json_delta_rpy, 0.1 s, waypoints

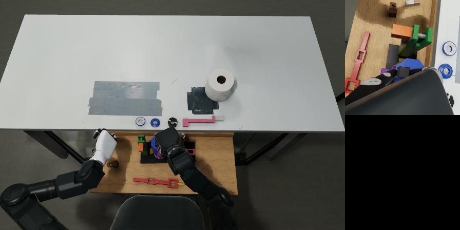R 434 45 134, 7 49 -87, 97 18 18, 16, tips -18 96 192, -10 129 185, -19 101 133, -40 110 125, -61 122 120. L 437 273 126, 27 33 -91, 78 -62 1, 83, tips 61 64 156, 54 177 155, 50 112 118, 72 114 107, 94 120 97. Camera 77 -37 1145, 44 2 -90, 5 -100 0

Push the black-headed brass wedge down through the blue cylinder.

{"right": {"position": {"x": 3.1, "y": -4.7, "z": -6.8}, "rotation": {"roll": 1.0, "pitch": -1.9, "yaw": 0.8}, "grip": 0.00, "index": {"index_x": 0.0, "index_y": -0.4, "index_z": -0.2}}, "left": {"position": {"x": 0.6, "y": 0.0, "z": 0.6}, "rotation": {"roll": -0.4, "pitch": 0.5, "yaw": -0.6}, "grip": 0.87, "thumb": {"thumb_x": 0.1, "thumb_y": 1.2, "thumb_z": 0.5}, "index": {"index_x": 0.0, "index_y": -0.8, "index_z": 0.2}, "middle": {"middle_x": 0.0, "middle_y": 0.0, "middle_z": -0.1}, "ring": {"ring_x": 0.0, "ring_y": 0.0, "ring_z": -0.1}}}
